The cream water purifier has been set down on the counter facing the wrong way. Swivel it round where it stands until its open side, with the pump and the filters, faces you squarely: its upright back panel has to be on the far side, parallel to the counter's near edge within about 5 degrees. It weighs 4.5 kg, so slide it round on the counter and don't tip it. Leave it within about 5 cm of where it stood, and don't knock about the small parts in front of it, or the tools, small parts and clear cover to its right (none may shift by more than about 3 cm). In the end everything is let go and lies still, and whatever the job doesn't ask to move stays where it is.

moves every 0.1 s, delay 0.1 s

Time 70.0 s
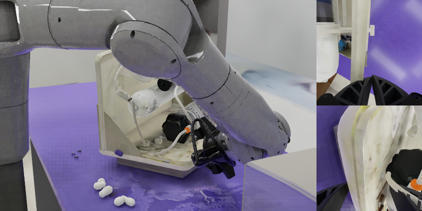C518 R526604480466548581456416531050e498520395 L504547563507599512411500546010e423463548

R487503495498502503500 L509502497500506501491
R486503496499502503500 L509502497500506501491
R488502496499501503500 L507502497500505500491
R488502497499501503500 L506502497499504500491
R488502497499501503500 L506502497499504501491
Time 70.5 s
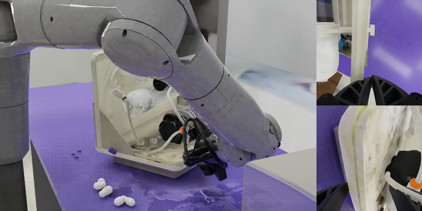C518 R522604478468548582460415534050e496519391 L507547563508599512416501554010e425464548

R488503497 L506502497500505501491
R490503498499501502500 L505502497500504501491
R491503498 L505502496500504500491
R490502498499501502500 L505502496500504500491
R490502498 L504502496499503501491
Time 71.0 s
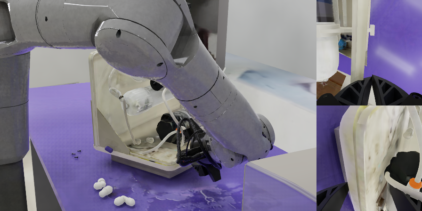C518 R520604478469548582463414536050e495519388 L510547563509599512419500558010e427466548

R491502498 L503502496
R493504498 L501503497
R495506499 L500504497
R495507499 L500505497
R495508498 L499505498
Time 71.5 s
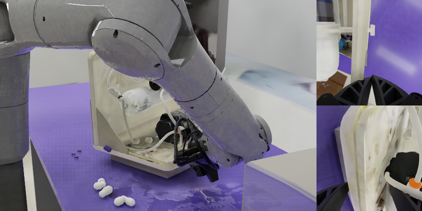C518 R520605477469547583463414535050e494519388 L511547563509599511419501559010e427466548

R495508498 L498506498
R495508497 L497506499
R495509497498499501514 L497506499500501501540
R495510497498499501510 L496506498500501501540
R495513496 L495507499500501502540
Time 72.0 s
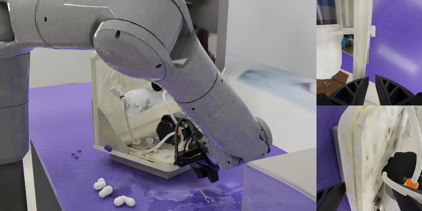C518 R520604478469546583463413534063e495519388 L511547563511599511420502560038e427466548

R495514495497499501500 L494509500499501503520
R494514494497499501500 L494509500499500503506
R493514494496499501500 L494509500
R493514493496499501500 L496506500
R493514493496499501500 L497503500
